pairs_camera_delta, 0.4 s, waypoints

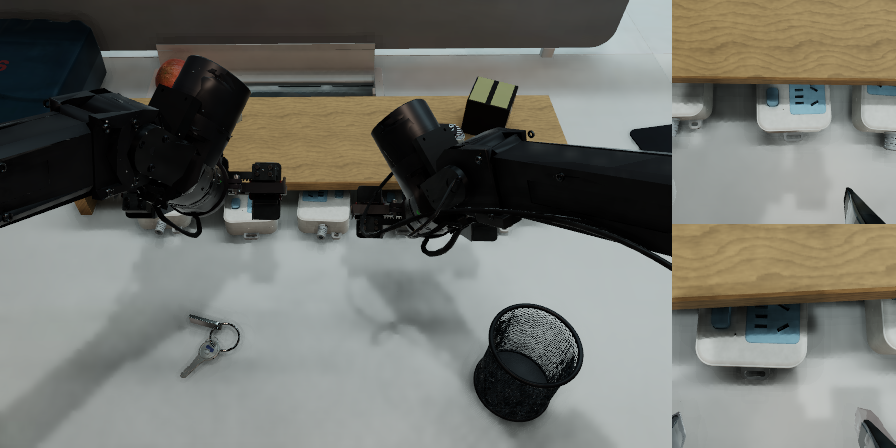R 104 -3 707, 3 12 99, 100 3 -4, 87. L -137 -26 650, -1 10 99, 100 1 1, 87. Camera 607, 0 -64 -77

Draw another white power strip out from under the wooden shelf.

R: position x=-6 y=-5 z=+8 rotation rx=+1.0 ry=+0.8 rz=+1.0 grip=+1 | L: position x=-8 y=+2 z=-6 rotation rx=+0.1 ry=+0.0 rz=-0.1 grip=+1
